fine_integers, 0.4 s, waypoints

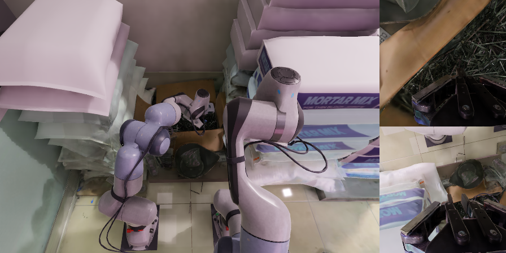R 203 -242 721, 9 -1 -100, 17 99 0, 24. L 597 -90 231, 10 4 -99, 63 77 9, 2. Camera -176 0 1379, 54 -3 -84, -2 -100 2
20275,-24185,72055,2617,30361,-101,2385,59730,-9017,23098,10251,28828,1051,230

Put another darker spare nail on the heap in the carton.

20284,-24179,72053,2615,30362,-97,2454,62606,-10538,20247,13049,28270,290,0
